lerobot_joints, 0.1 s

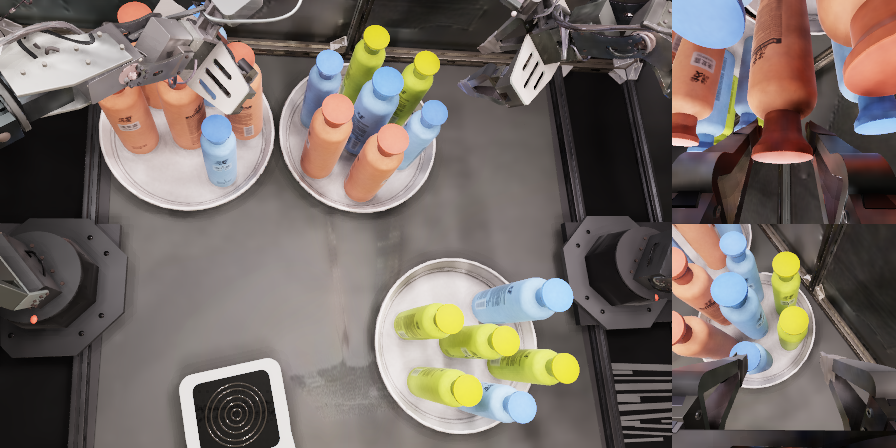R joints -35 -8 10 0 54 0, 254 -122 258, 31 46 -83, 83 -56 0, 65. L joints 40 -24 35 5 34 -3, 260 195 228, 43 -52 -73, 77 64 0, 36. Camera -109 192 846, 23 -18 -96, -5 -98 17
{"right_j1.pos": -34.7, "right_j2.pos": -7.7, "right_j3.pos": 9.7, "right_j4.pos": -0.3, "right_j5.pos": 54.5, "right_j6.pos": -0.1, "right_grip.pos": 99, "left_j1.pos": 39.6, "left_j2.pos": -23.7, "left_j3.pos": 34.8, "left_j4.pos": 4.6, "left_j5.pos": 33.7, "left_j6.pos": -2.9, "left_grip.pos": 55}

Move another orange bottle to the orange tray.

{"right_j1.pos": -34.7, "right_j2.pos": -7.7, "right_j3.pos": 9.7, "right_j4.pos": -0.3, "right_j5.pos": 54.5, "right_j6.pos": -0.1, "right_grip.pos": 99, "left_j1.pos": 39.7, "left_j2.pos": -21.5, "left_j3.pos": 35.5, "left_j4.pos": 5.1, "left_j5.pos": 33.7, "left_j6.pos": -3.1, "left_grip.pos": 0}
